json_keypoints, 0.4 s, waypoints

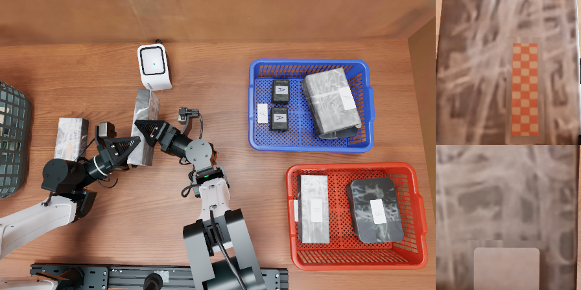R 423 13 141, 45 89 -1, -1 -1 -100, 97. L 382 25 144, 48 -88 -2, 4 -1 100, 72. Camera 305 -196 699, 13 4 -99, 1 -100 -4
{"right": {"points": [369.8, -93.9, 142.5, 423.9, 13.9, 199.7, 422.8, 13.1, 83.0]}, "left": {"points": [324.7, 129.8, 146.5, 384.0, 24.3, 189.7, 380.7, 24.8, 97.9]}}

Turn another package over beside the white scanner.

{"right": {"points": [375.2, -93.2, 145.3, 432.2, 12.4, 173.5, 432.1, 12.5, 117.3]}, "left": {"points": [324.8, 129.8, 145.7, 383.8, 24.6, 168.1, 381.7, 25.0, 116.7]}}
